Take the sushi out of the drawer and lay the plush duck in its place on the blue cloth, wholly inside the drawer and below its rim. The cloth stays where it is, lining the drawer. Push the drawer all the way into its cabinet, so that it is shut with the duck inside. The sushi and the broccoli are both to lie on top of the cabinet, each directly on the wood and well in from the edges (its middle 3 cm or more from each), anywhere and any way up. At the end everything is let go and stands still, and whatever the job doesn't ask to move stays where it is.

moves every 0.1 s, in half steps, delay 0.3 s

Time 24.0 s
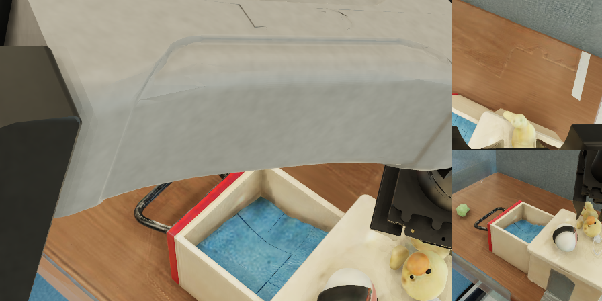C553 R537618324514587547596500472033

R489470493496500504490
R489454493498500504490
R496444496500500502490
R502442498502500498490
R496456496500500500495
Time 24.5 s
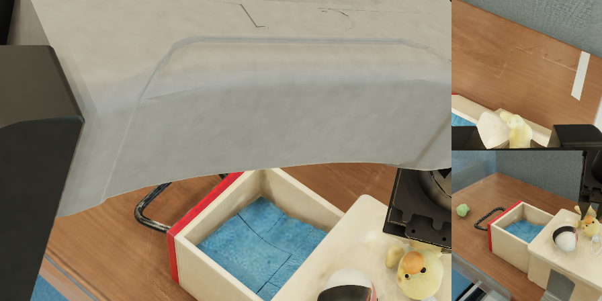C553 R537617323513588546596500472019

R491470493500500502495
R487478491498500504495
R487478491498500504505
R489478491
R489478493
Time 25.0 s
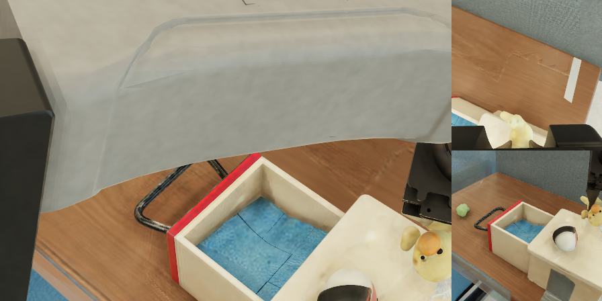C553 R538613324515587547596498472018

R493480495
R493486495
R494490497
R496492498
R500492500
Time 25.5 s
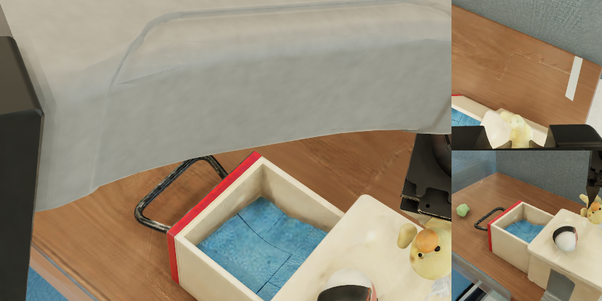C553 R537611324514588546596500472018

R502492502
R502492502
R502492502
R504494502
R502498502
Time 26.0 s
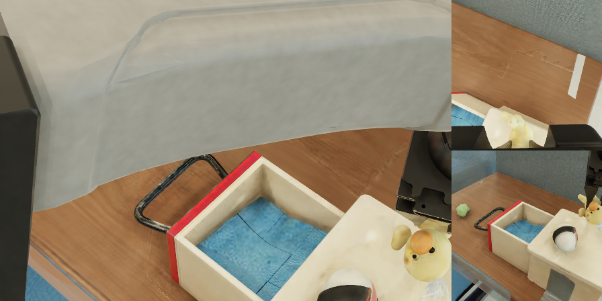C553 R536611323513588546596501472018

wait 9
R502498502502508498500
R502496504502516498500
R494490503502530496500
R488492499502540496500
R474492499500550498500
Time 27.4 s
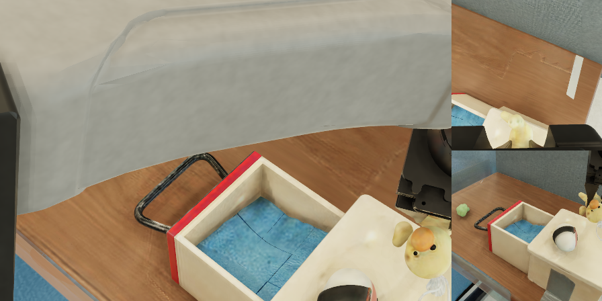C553 R537609323515587547596500471018

R468492500500556498500
R468496500500560496500
R468498500500562496500
R470506497500564496500
R470512497502564496500
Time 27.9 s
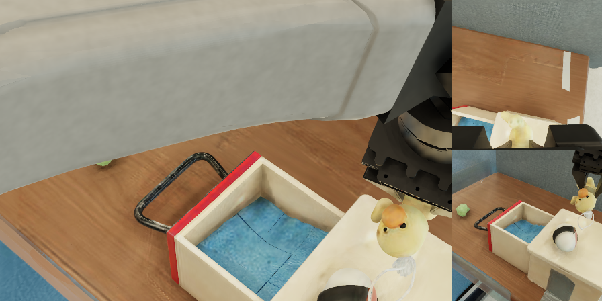C553 R531604325528585544586498449018

R467518496502564496500
R465520494502564496500
R469520495501564494500
R469522495503564492500
R473528495503564492500
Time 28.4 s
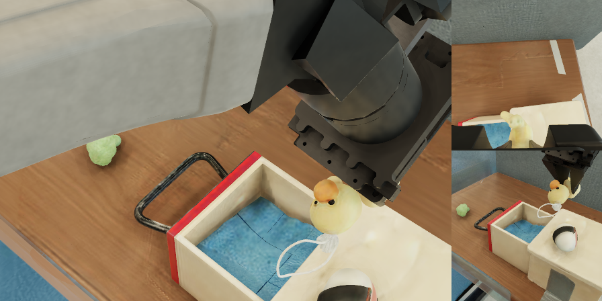C553 R521604327543583534567496426018

R475532493503564492500
R481538492503564492500
R481544492505564491500
R481546490505564491500
R481548490505564491500
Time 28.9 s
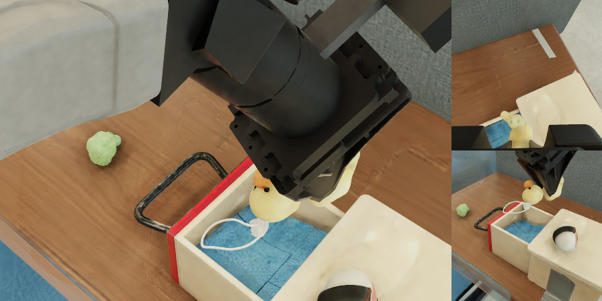C553 R513607328555581521541496409018

R483550494505562491500
R485558490501560492500
R491574487498554496500
R496582482494550497500
R502580480492542499500
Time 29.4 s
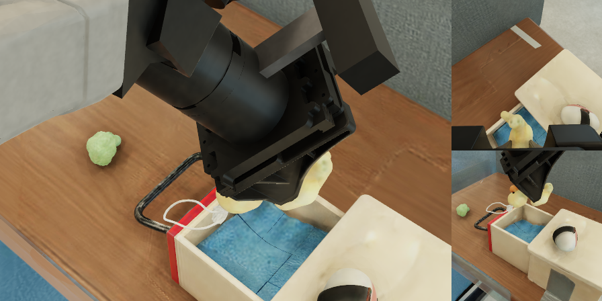C553 R508611332564577509511503401018

R506572483492532499500
R508560485494524497500
R509552489494516497500
R509546489494510497500
R507544491492506499500
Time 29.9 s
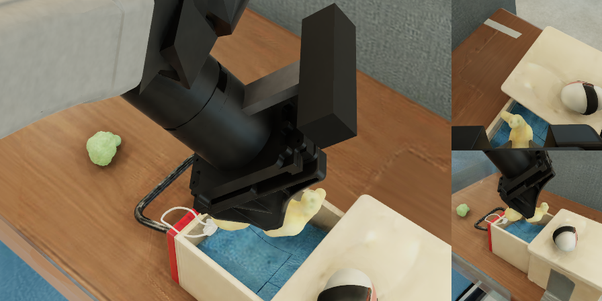C553 R508622331563577494490501401018

R507540489492506499500
R505540487490504499500
R504540483490504499500
R502538482490504501500
R502536482488504501500
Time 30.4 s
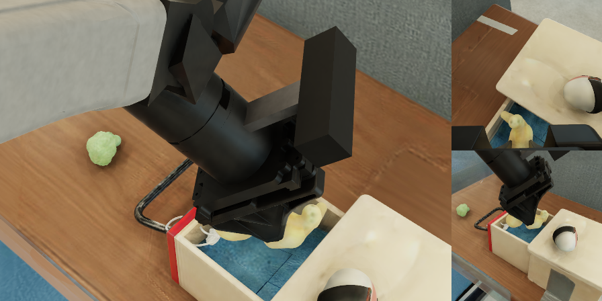C553 R508626331563577493488501401018

R502530482490504499500
R502528484490504499500
R502526482490504499500
R502526484490504499500
R502526484490504499526
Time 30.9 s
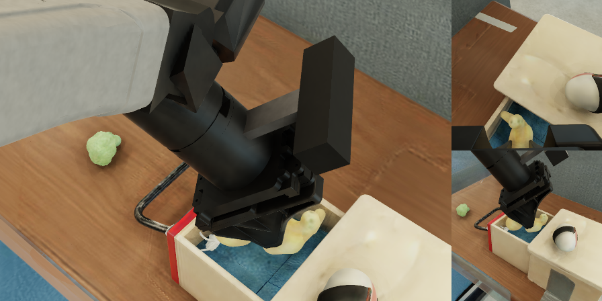C553 R508628331563577492488500401018

R502522486492504501526
R501512492496504500517
R504504498
hold
hold
